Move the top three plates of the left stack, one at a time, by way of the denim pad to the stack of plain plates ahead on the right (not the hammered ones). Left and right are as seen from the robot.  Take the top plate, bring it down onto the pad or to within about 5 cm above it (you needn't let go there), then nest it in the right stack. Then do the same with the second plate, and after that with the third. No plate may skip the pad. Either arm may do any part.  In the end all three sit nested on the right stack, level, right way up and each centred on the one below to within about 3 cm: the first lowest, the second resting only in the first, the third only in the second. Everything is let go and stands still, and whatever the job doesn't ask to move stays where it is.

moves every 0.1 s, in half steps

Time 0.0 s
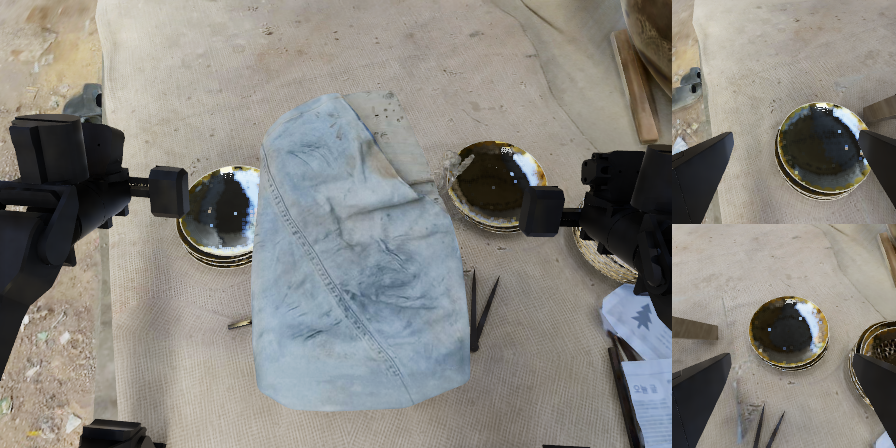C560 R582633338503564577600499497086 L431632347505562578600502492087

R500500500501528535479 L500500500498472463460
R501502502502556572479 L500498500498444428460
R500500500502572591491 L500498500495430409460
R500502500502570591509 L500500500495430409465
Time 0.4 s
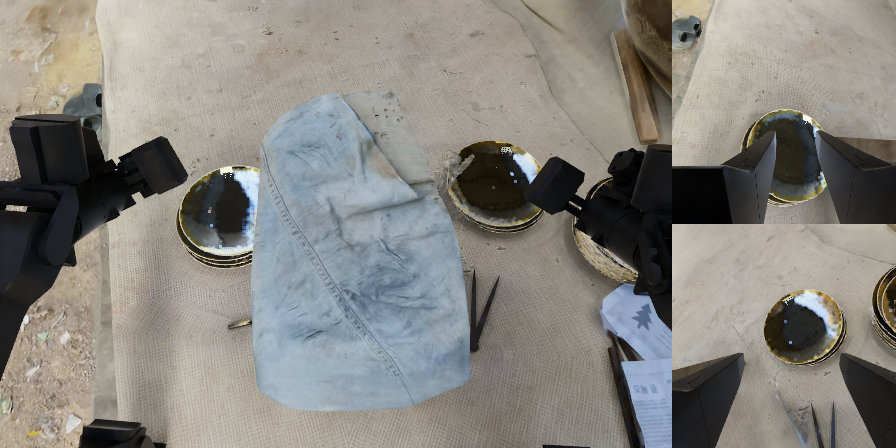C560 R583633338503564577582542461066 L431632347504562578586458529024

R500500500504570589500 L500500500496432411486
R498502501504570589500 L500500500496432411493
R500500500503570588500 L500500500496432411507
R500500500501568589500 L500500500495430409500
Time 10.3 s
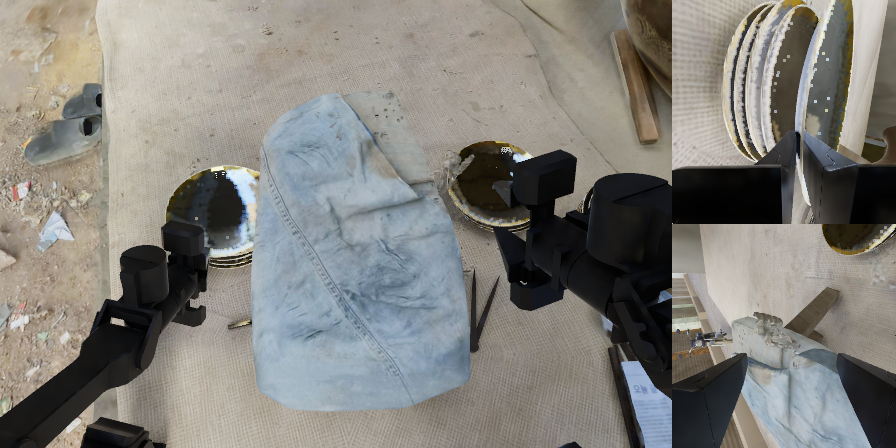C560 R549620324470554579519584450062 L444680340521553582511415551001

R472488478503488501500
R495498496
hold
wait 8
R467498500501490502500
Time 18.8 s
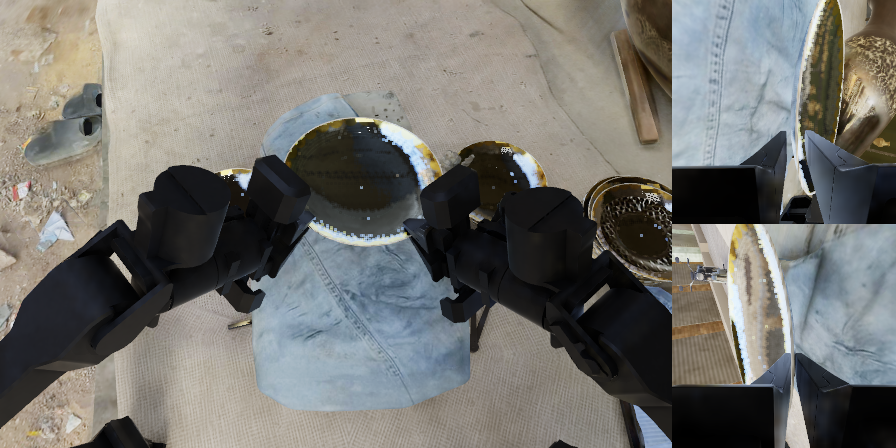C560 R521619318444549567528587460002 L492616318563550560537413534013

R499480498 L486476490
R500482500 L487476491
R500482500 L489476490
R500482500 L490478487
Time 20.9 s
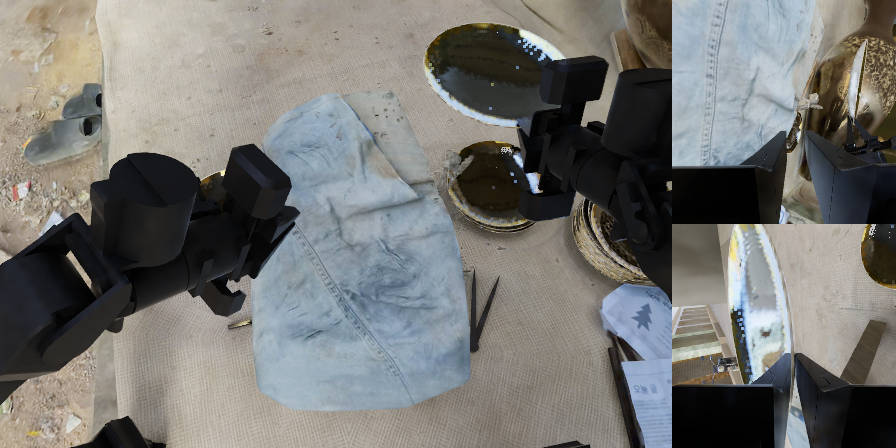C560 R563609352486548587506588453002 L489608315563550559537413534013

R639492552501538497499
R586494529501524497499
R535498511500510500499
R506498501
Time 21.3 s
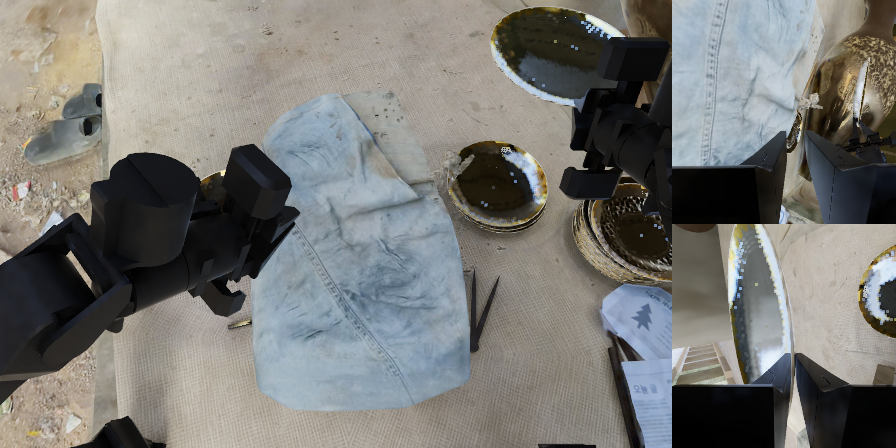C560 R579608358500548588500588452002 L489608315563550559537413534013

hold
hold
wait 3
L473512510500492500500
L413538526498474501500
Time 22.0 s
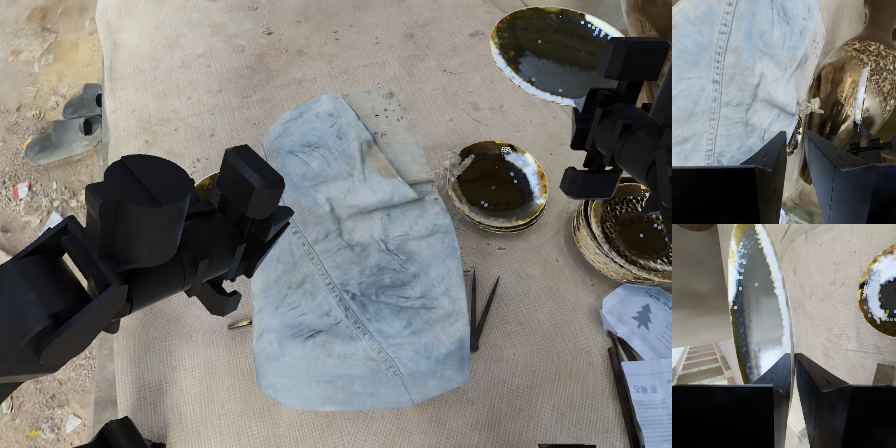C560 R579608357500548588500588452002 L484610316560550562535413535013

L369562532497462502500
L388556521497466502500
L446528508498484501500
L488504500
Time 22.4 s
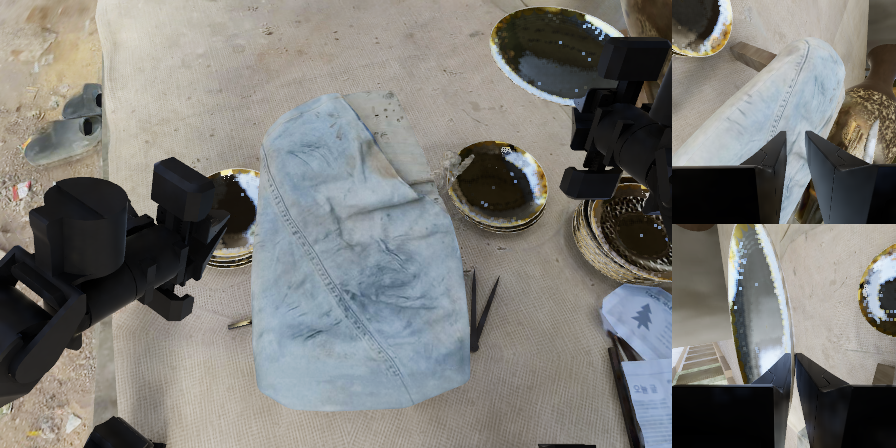C560 R579608357500548588500588452002 L467619320547552571529414543013

hold
hold
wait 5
L499506506500498500500
L498530523498494501500
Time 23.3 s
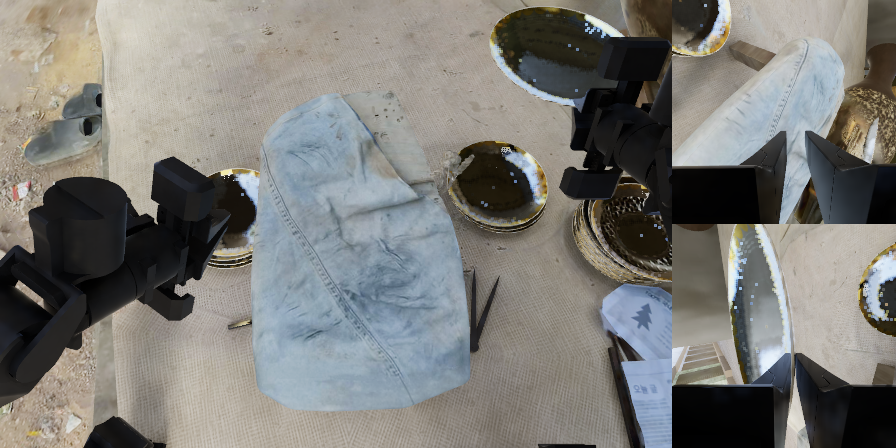C560 R579608357500548588500588452002 L467619321547552571529414543013

L493562542495490503500
L484594557492484505500
L473620562489482505500
L459638559488480503500
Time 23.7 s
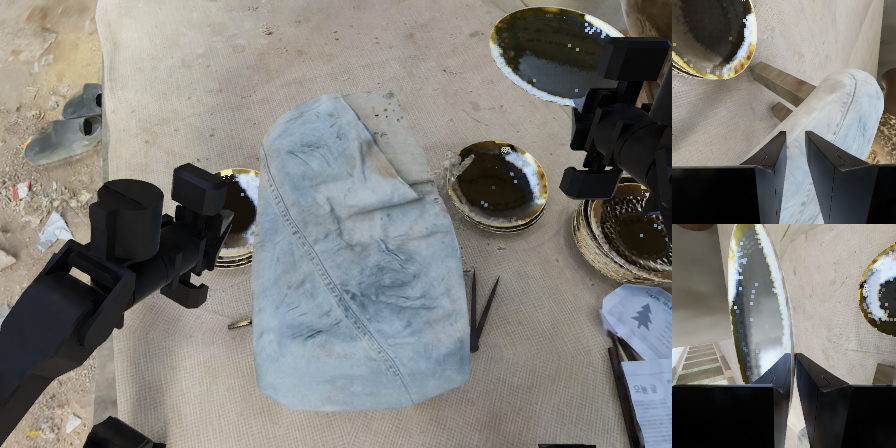C560 R579608357500548588500588452002 L463639332538557573526418551013

L448648549488478503500
L440652533488478503500
L434648515488478503500
L434632501489478502500
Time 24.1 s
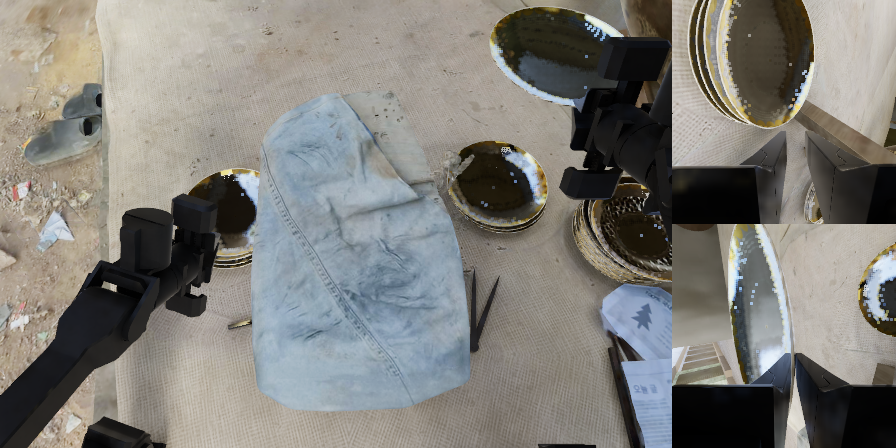C560 R579608357500548588500588452002 L451668338525564573519423561013

L444610490491482501500
L457582484493488500500
L474550488494492499500
L490522495
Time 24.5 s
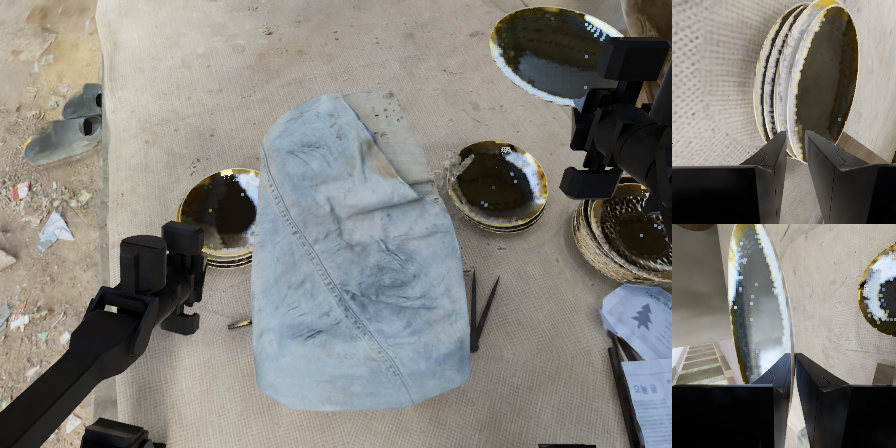C560 R579608357500548588500588452002 L443682335520567572514425565013

L497506499
hold
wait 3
R500504504
R501520513
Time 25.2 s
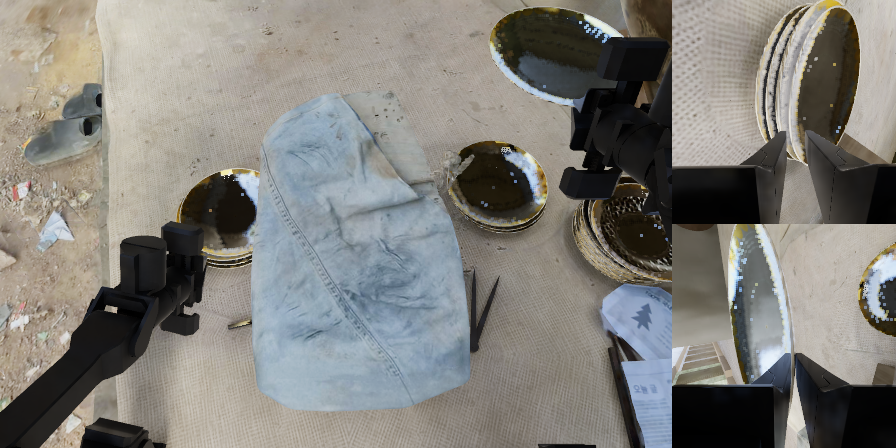C560 R578608358500548588500588452002 L443683336519567572514425565013

R504540528
R505560542499502498499
R506580548
R506596551497502499499
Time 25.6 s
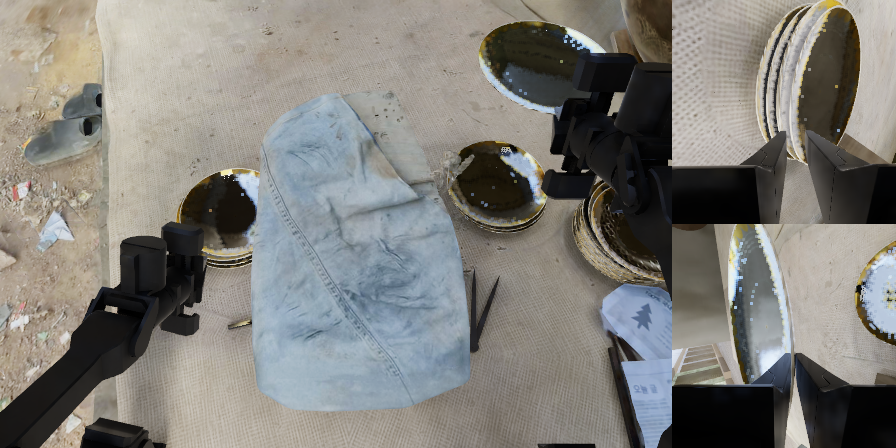C560 R579621366500548588500588452002 L443683335519567572514426565013

R506614548
R508622542498502497499
R510630531
R510634520496502498499
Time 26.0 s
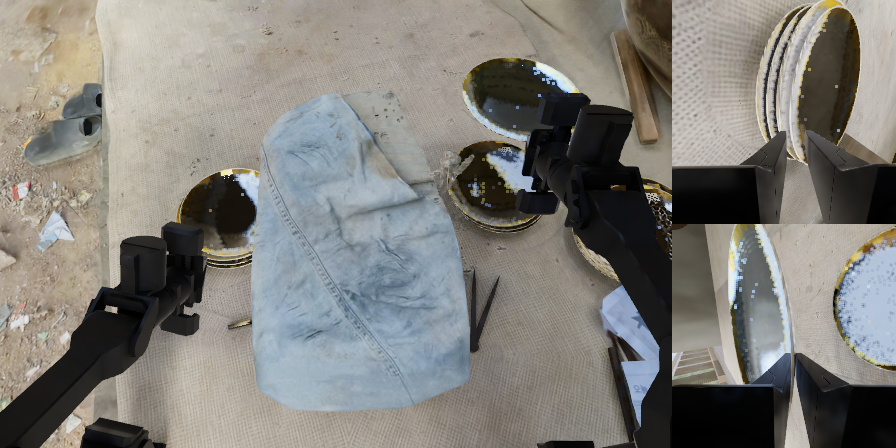C560 R581646373502550587501587450002 L443683335519567572514426565013

R510634505
R509630492497504499499
R507620481
R506610472497502499499
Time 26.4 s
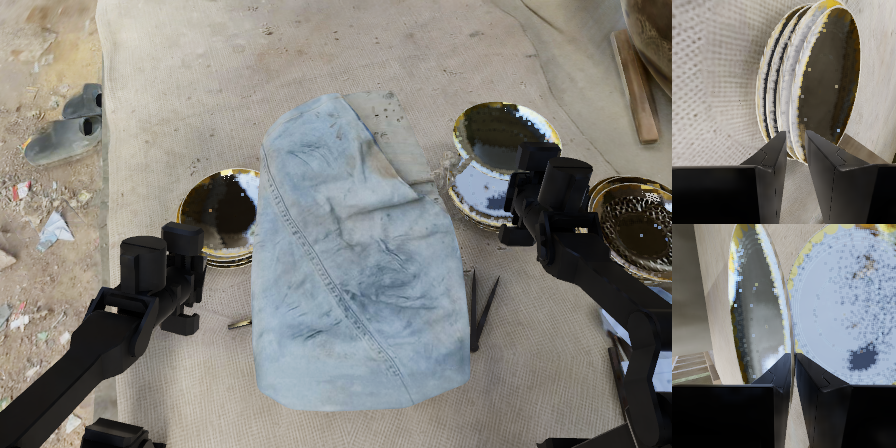C560 R582671370504551586500586449002 L443683335519567572514426565013

R506596468
R505580466499502498499
R504562469
R503544475
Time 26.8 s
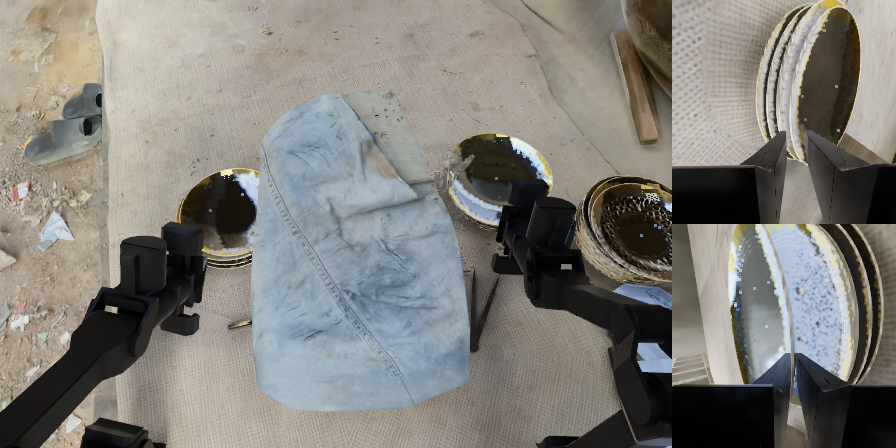C560 R583686364505551586500586448002 L443683335519567572514426565013

R504526483
R500510493
hold
hold
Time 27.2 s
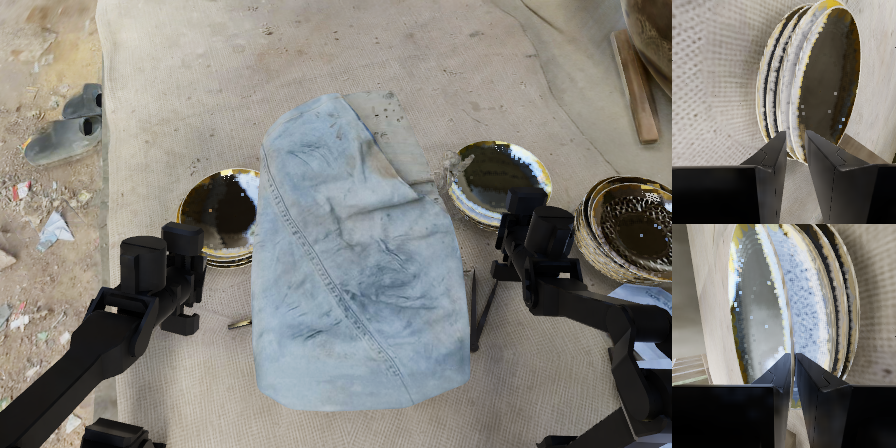C560 R583688362505551586500586448002 L443683335520567572514426565013

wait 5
L505508511
L508528532
L511542552
L509540544
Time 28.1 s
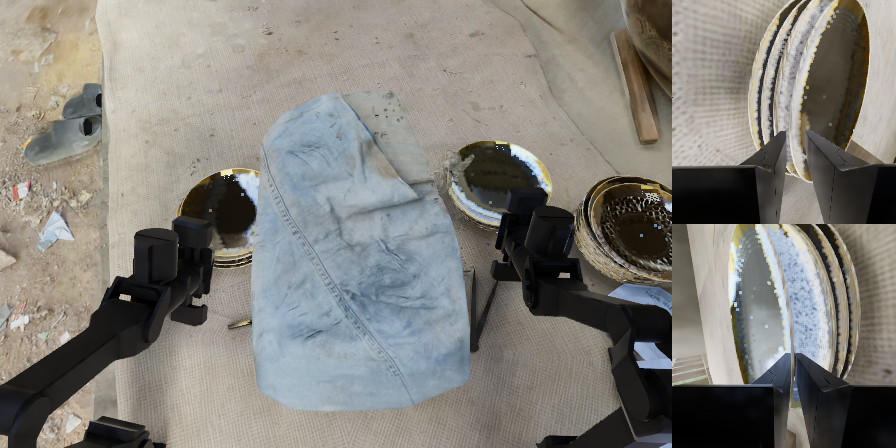C560 R583688362505551586500586449002 L445688342520567572514426565013

L504520521
L500506504
hold
hold
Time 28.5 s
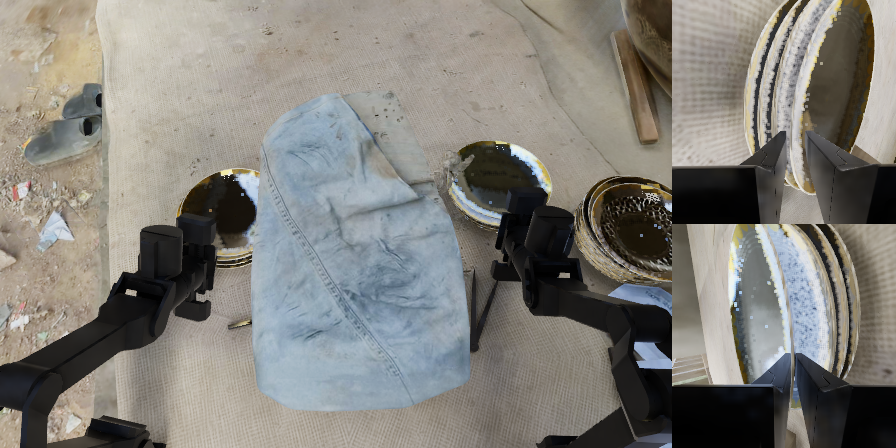C560 R583688362505551586500586449002 L445690344520567572514426565013

hold
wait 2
R500492504484502501523 L500500500500500500487
R502484511468502501523 L500500500500500500487
R500490507461502501519
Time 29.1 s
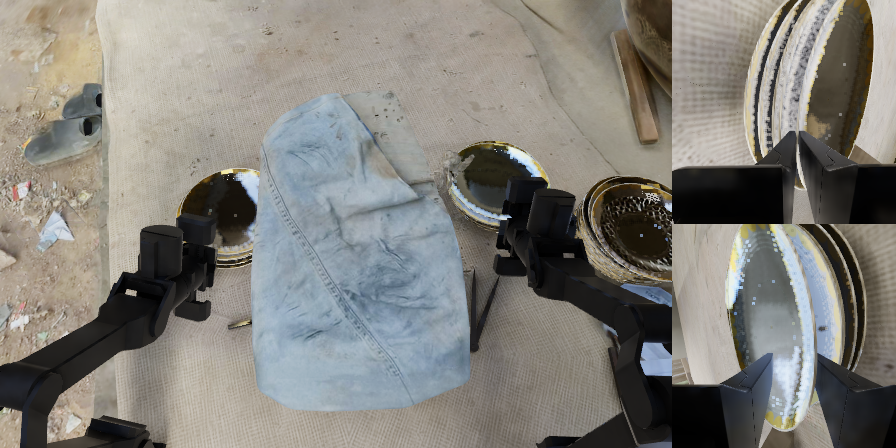C560 R583686364506563578500578437027 L445690344520567572514426565001

R499506498461502501500
R500510496463502502500
R501512494463502502500
R500510496462502503500
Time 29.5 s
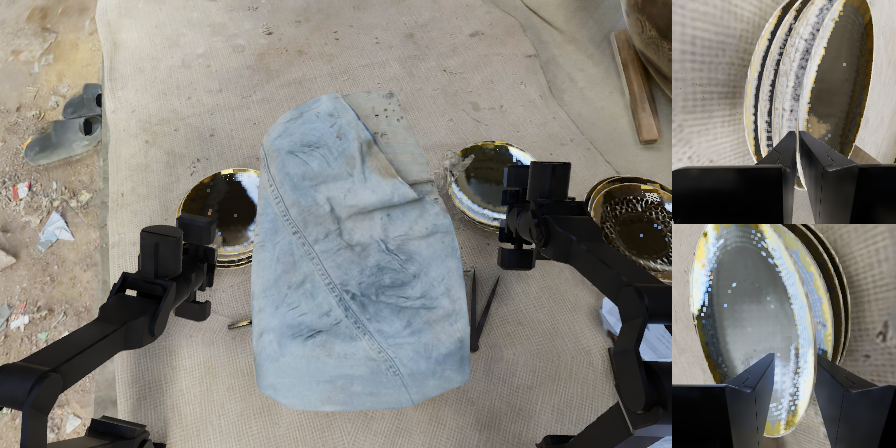C560 R583688363506581559499559419024 L445690344520567572514426565001

R499510494461502501500
R500512493461502501500
R500512493461502501500
R499500487477502500500
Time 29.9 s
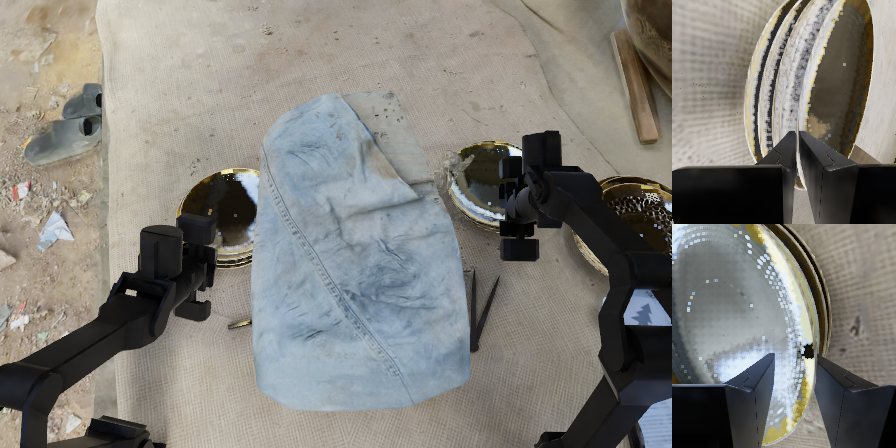C560 R583689362506593537497537407024 L445690344520567572514426565001

R499492479493500500500 L501500497
R500490477
R498488478
R499494484
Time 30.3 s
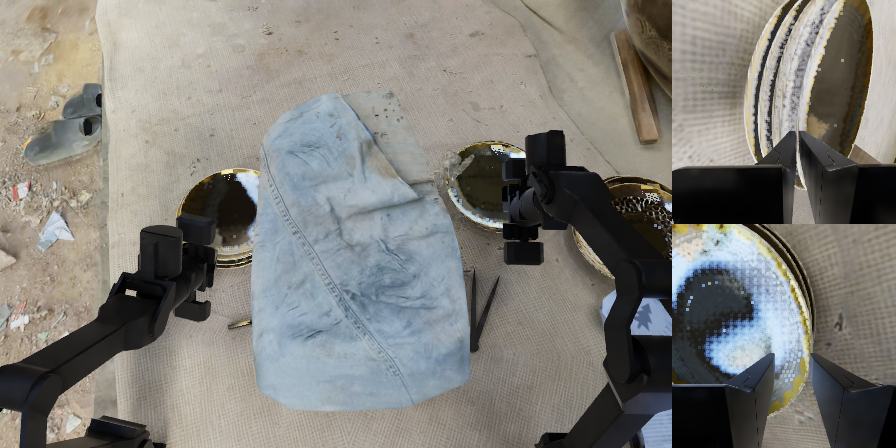C560 R583686359506593536497537407024 L445690344520567572514426565001

R499490491 L497494488
R499484494 L493488478
R497478495 L494484475
R499478494 L494484475
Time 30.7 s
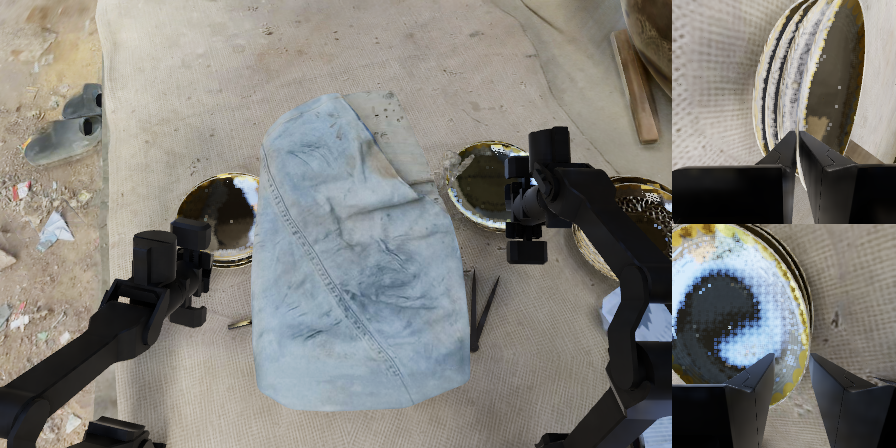C560 R583682358506593536497536407024 L444687340519567572514426566001

R500480496 L492484476
R499480494 L493482478
R500484496 L496488482
R500492496 L499494491
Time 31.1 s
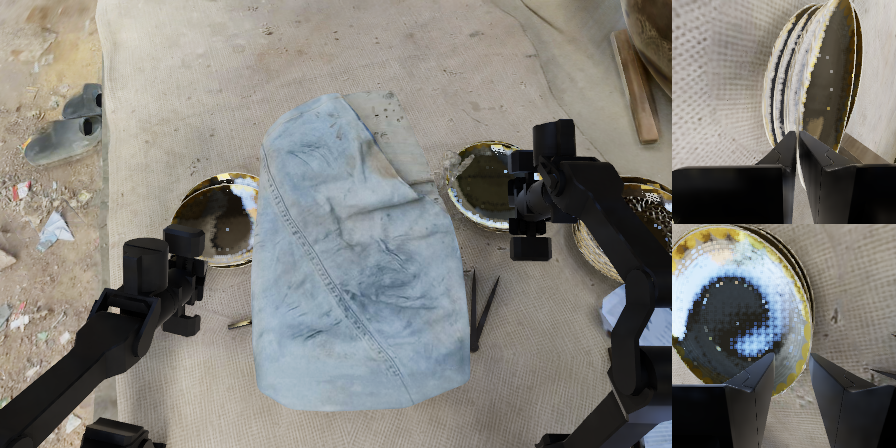C560 R583679357506593536497536407024 L443685336519567571513426566000

hold
hold
R499504498
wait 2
L501500502504500500517
L500502504511500498517
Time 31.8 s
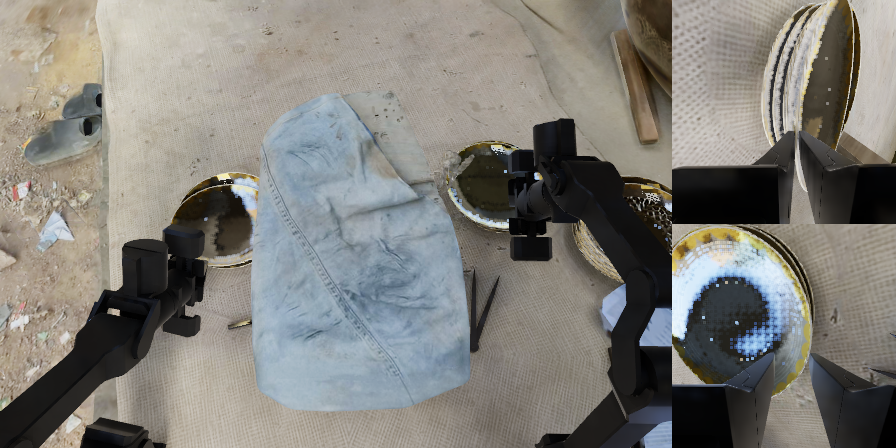C560 R583678357506593536497536407024 L443685336520565573513424564012

L500506504511500498515
L500508504506500499500
L500510504
L501508506504498500500
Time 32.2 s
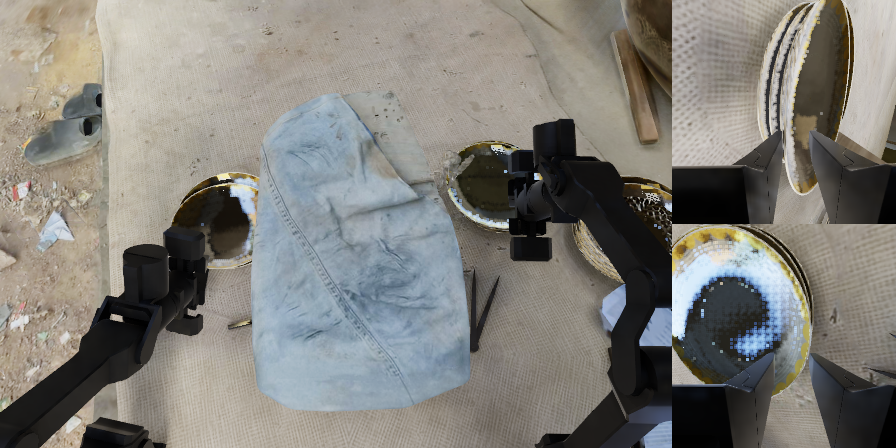C560 R583679357506593536497536407024 L443686337520562576513422561018

L500510504
L500510504504500500500
L500510504
L500508504504500500500
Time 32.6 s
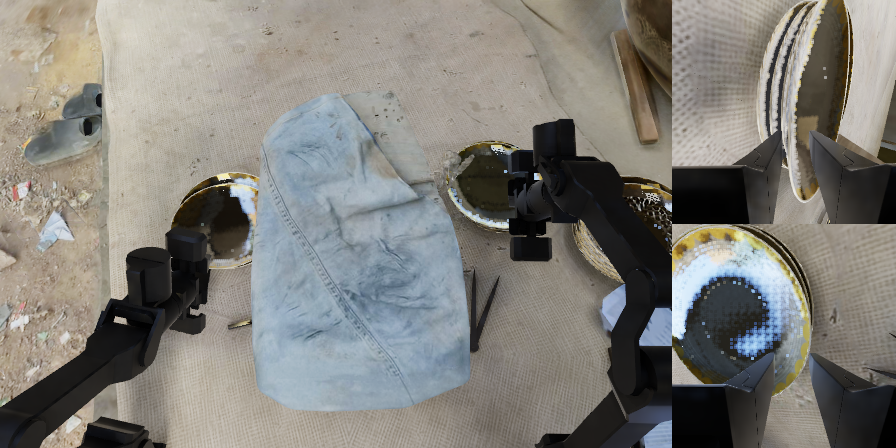C560 R583679357506593536497536407024 L444687338520560578512420559018

L499508503
L500506500
hold
hold
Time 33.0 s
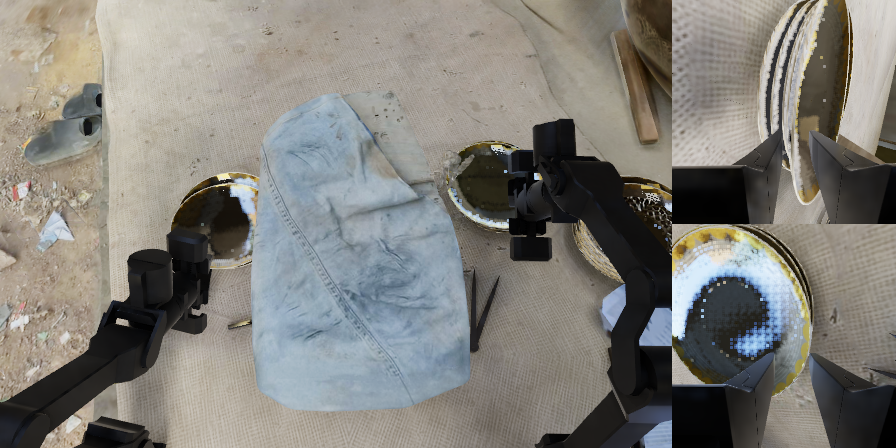C560 R583679357506593536497536407024 L444688338521559578512419558018

hold
hold
R499500498498500501533 L499504498500500500481
R499498498498500501533 L498506497500498500481
R500486496500500500519 L499494498503500501495
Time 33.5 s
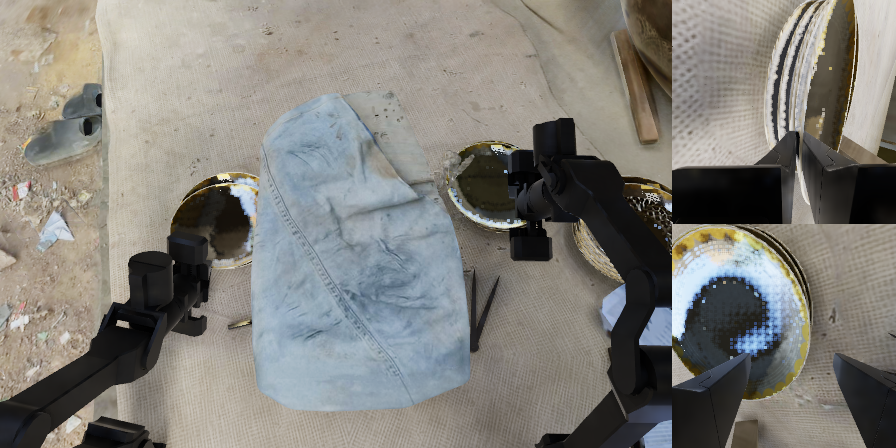C560 R583678357506593535497535406058 L444689338520559578512419558001

R500476493 L500476500506500499500
R499472491 L502466503509500499500
R500470493 L502466503509500499500
R499470491 L499466503509500499499
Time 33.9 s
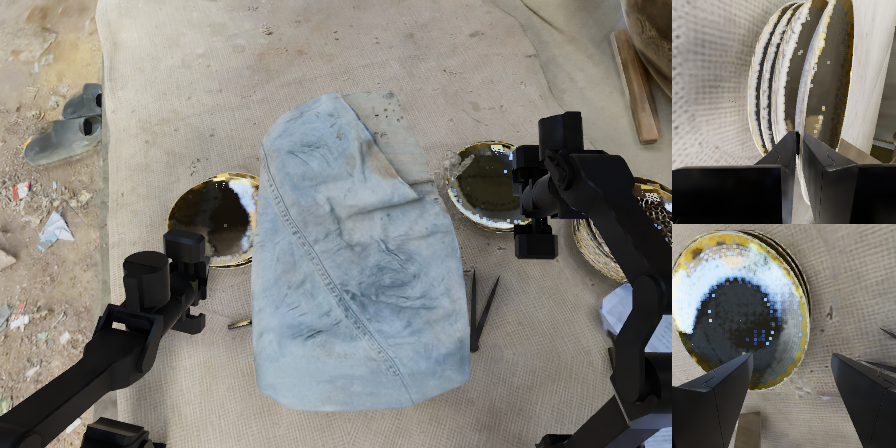C560 R583673355506593535497535407055 L444684338520556580512417555001

R499472491 L499468503509500499499
R500484496 L501480502
R499494498 L501490502
L501494502
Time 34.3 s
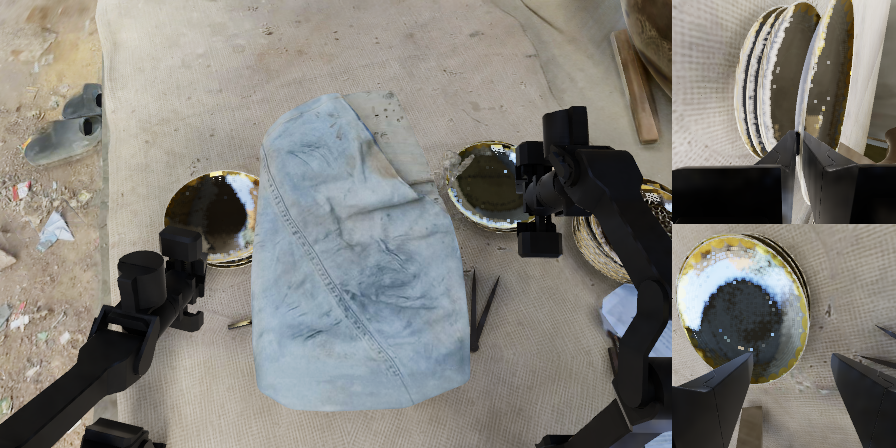C560 R582670355506593535497536407055 L444681338520554582512416552001

L501494502
L501496502
L501496502
L501496502
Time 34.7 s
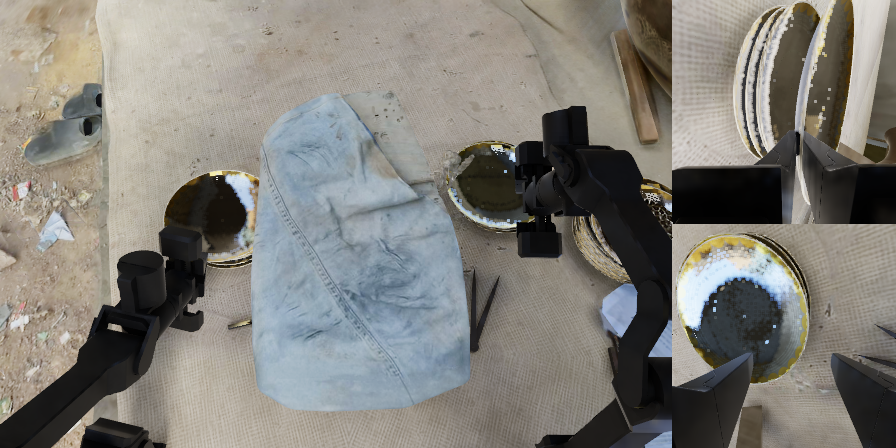C560 R582670355506593535497536407055 L444681338520553582512415552001

hold
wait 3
R485478498506496501500
R446418489520484502500
R400350468536470506500
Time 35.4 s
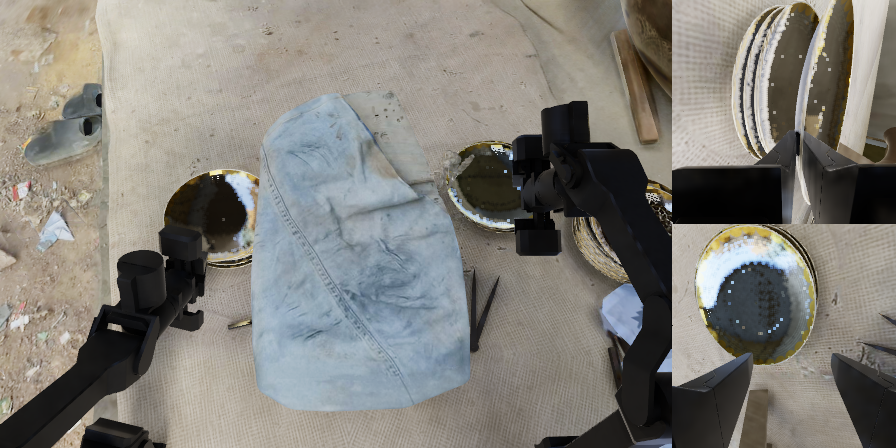C560 R576659353503590544502544410055 L444681338521553582512415552001

R374304437547462508500
R382304409550460511500
R409334399542464511500
R445394423529476508500
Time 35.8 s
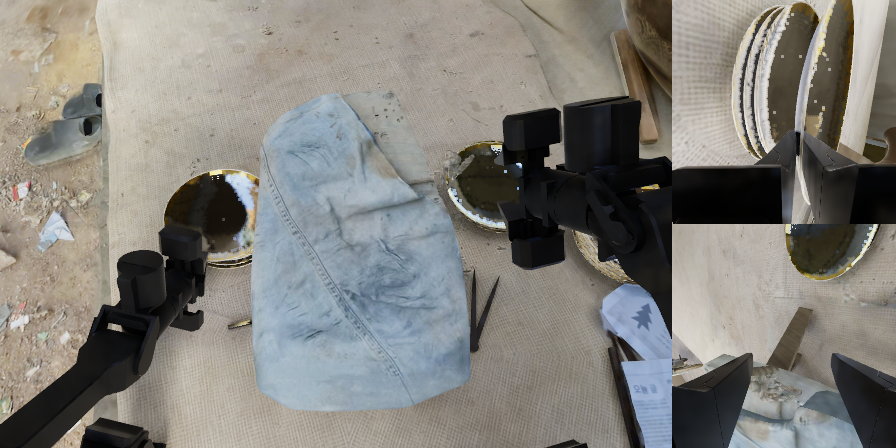C560 R554624337482572567518570431055 L444681338521553582512415552001

R476458465512490504500
R496496493
hold
hold
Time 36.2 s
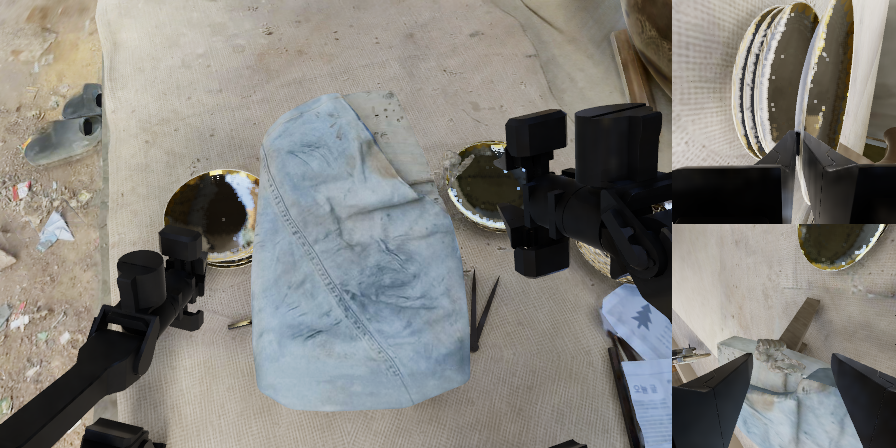C560 R553621334480569569520572434055 L444681338521553582512415552001

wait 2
R485500498503494501500
R446500485510482505500
R401496465521468511500
R372496446525458517500
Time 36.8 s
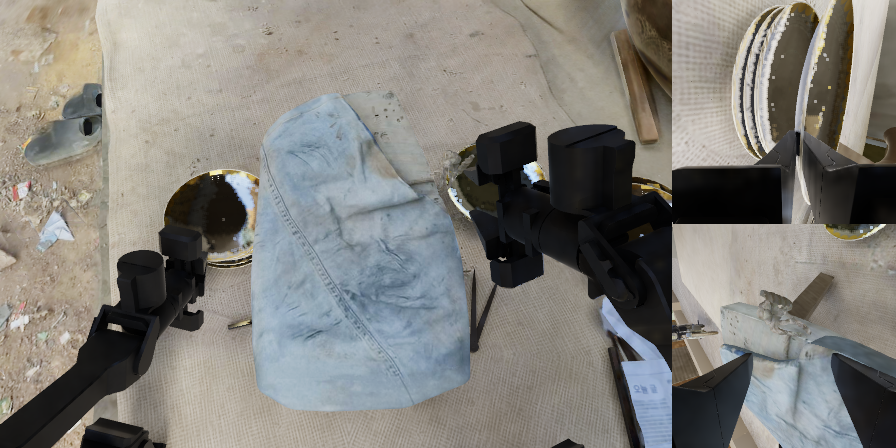C560 R539621330466562571525579444055 L444681338521553582512415552001

R373498433524456520500
R395496431521462518500
R435498449513474513500
R473498476506488506500
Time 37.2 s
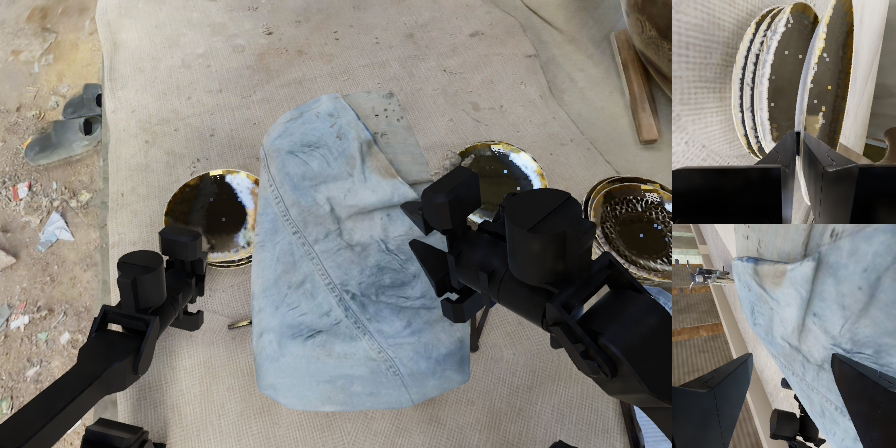C560 R521620318444549567528587460055 L444681338521553582512415552001

R495498496
hold
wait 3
L499494503
L500478512
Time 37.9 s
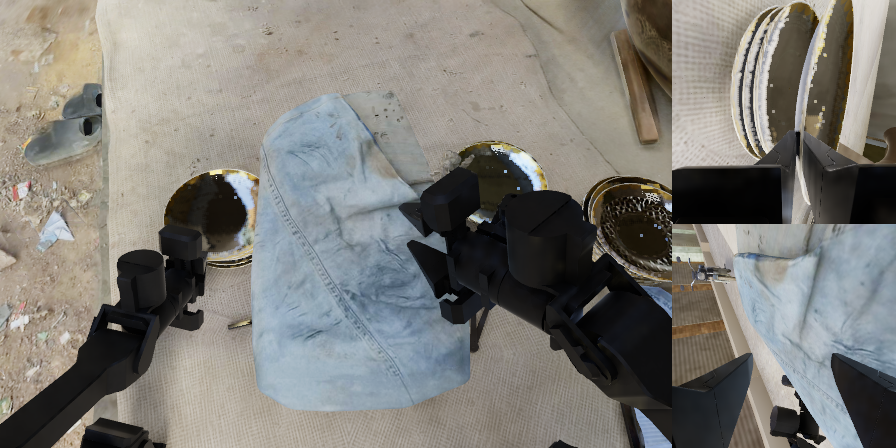C560 R521620318443548567527588460055 L444680338520553582512415552001

L500456523500498500499
L500432531502496499499
L497414530
L495398529503496501499
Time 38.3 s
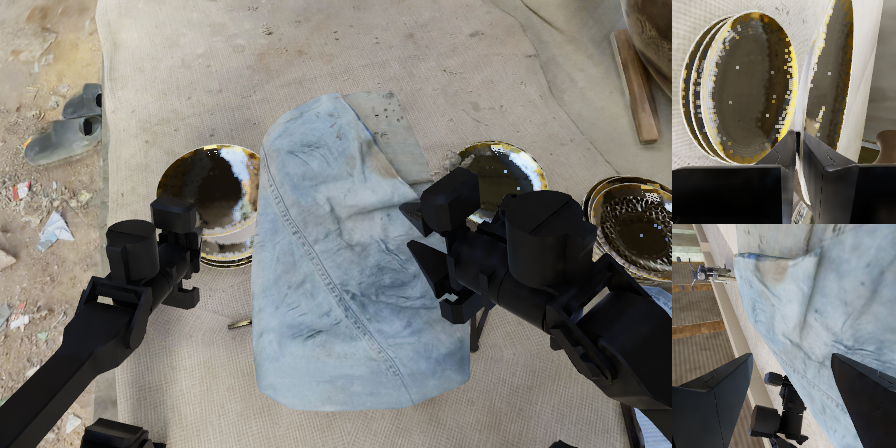C560 R521620318443548567527588460055 L443666344519552583510415551001

L493382523504496502499
L491374513504496500499
L488370500504496500499
L485374488503496501499
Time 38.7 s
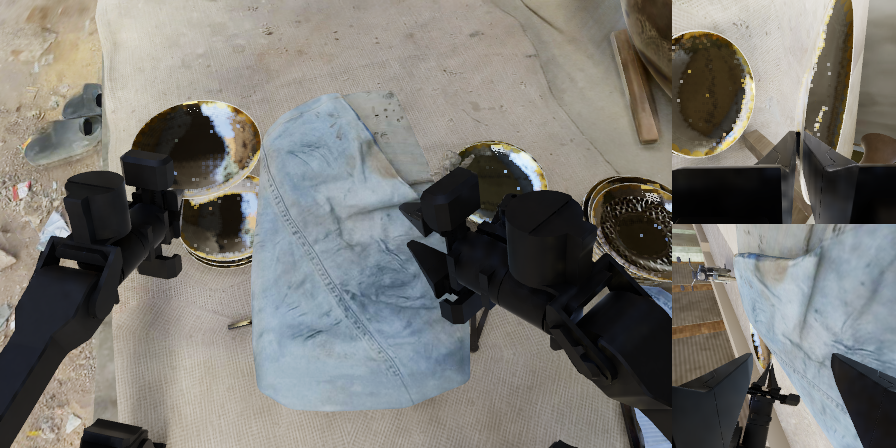C560 R521620318443548567527588460055 L441641346516550585509414549001

L483378477503496501499
L485390469504496500499
L485404465
L486424466503498501499
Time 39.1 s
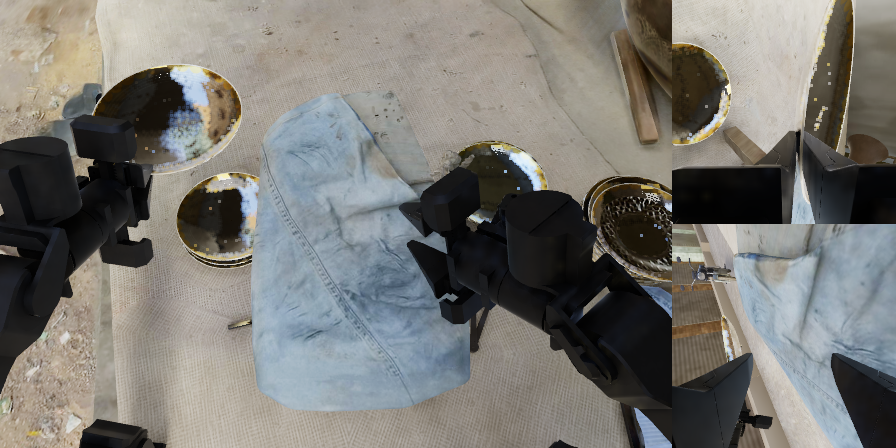C560 R521620318443548567527588460055 L438620341514548587508412547001

L489446471
L494470483
L497488492
hold
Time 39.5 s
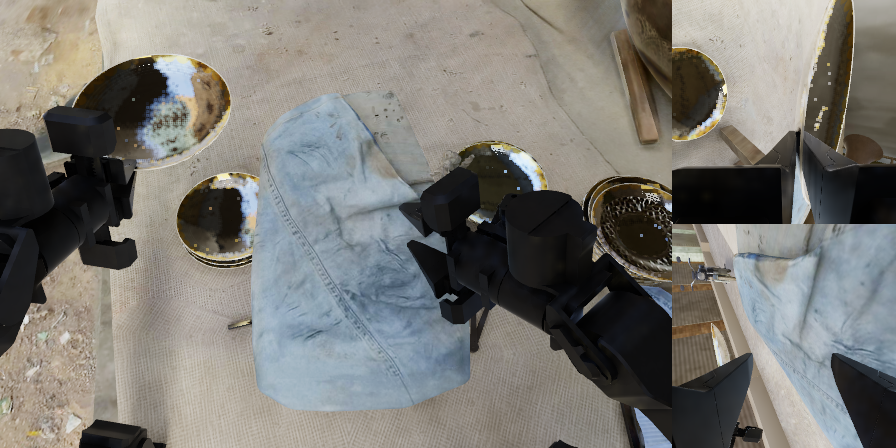C560 R521620318443548567527588460055 L437614337514547587508412547001

hold
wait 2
L513500501500502500499
L547504504498514501499
L594508500497530499499
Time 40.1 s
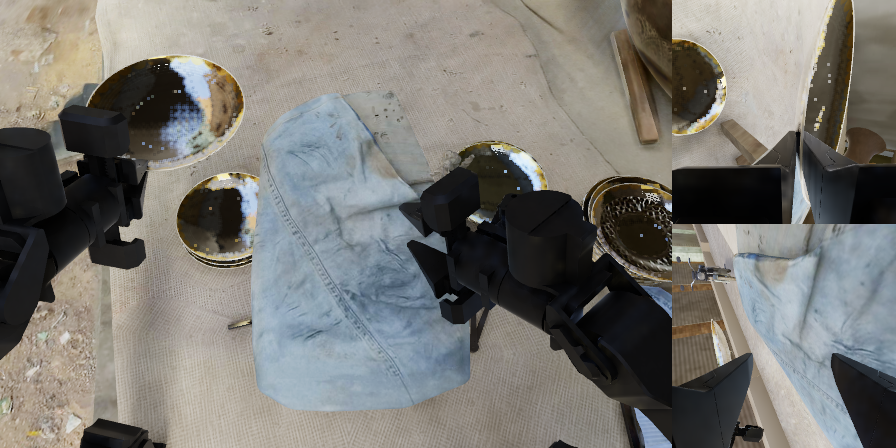C560 R521620318443548567527588460055 L443614337519548586512412547001

L634512492498544501499
L658514474500552500499
L668516456497556499499
L663516440497554499499
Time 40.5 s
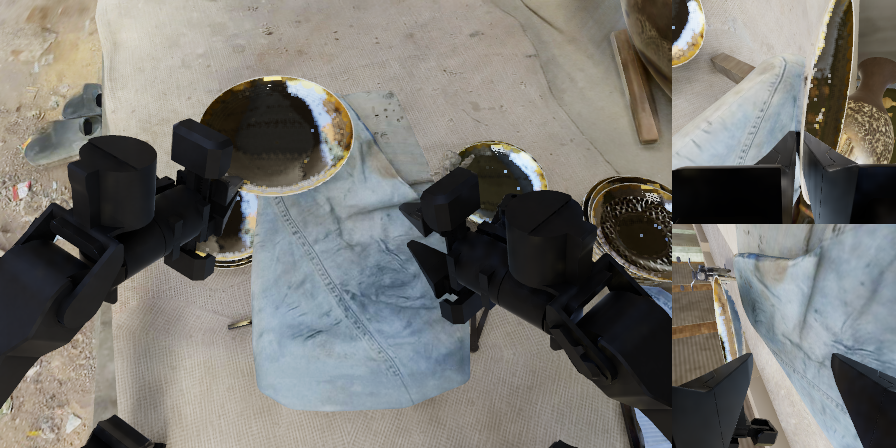C560 R521620318443548567527588460055 L475617331548549573527413541001

L645516433498548501499
L612514437498538501499
L566510459498524501499
L527506483498510501499
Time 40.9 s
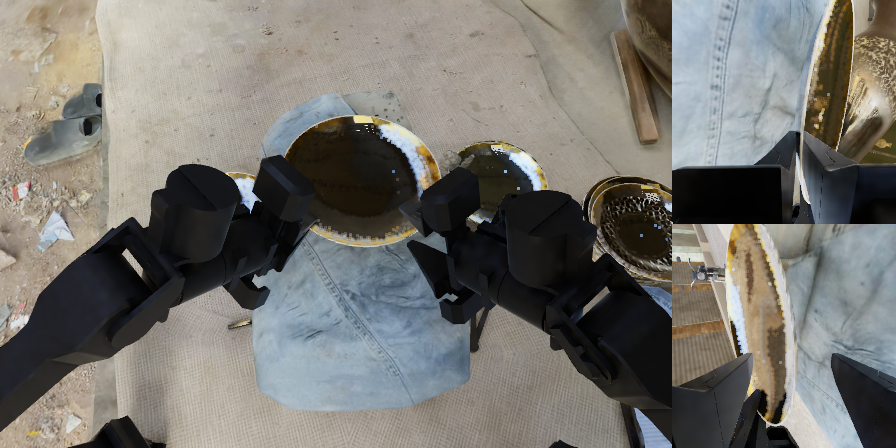C560 R521620318443548567527588460055 L494620320563550559537414534001

L505500497
hold
hold
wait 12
R499502498503500501460
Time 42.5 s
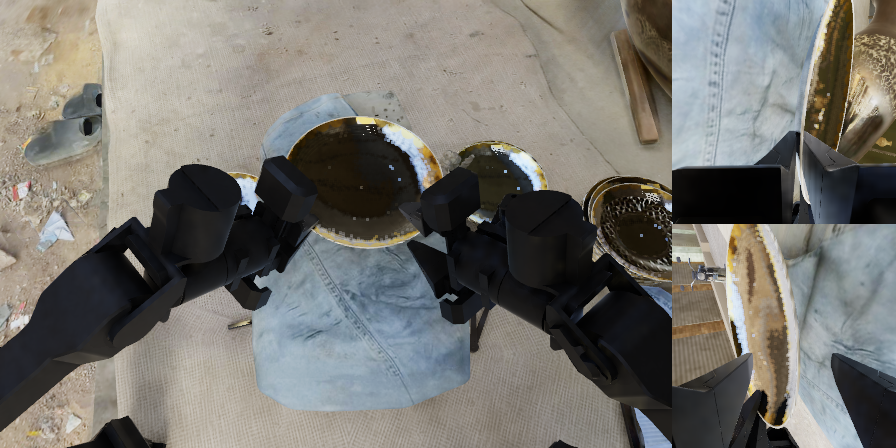C560 R521620318443548567527588460048 L494620320563550559537414534001

R501502497506500501460
R502502499503500501460
R501502502500500500481
hold
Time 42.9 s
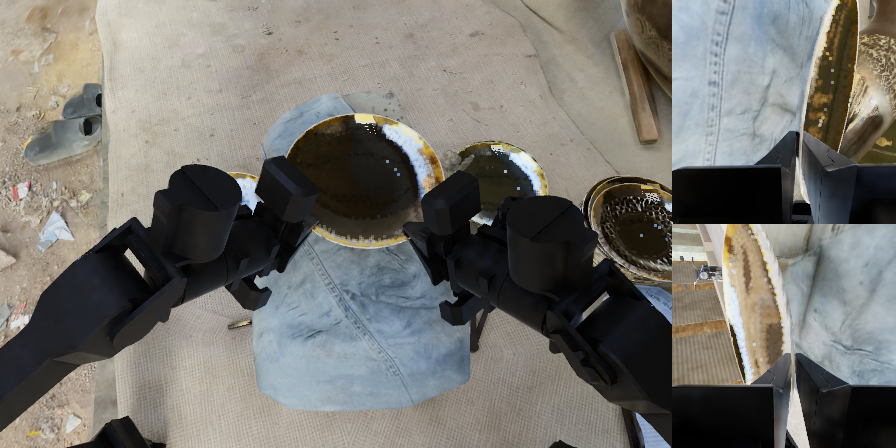C560 R521621318443547568527588462002 L494620320563550559537414534001

hold
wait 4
L498498497500500500514
L495496496500500500513
R500494500 L493486493502500499511
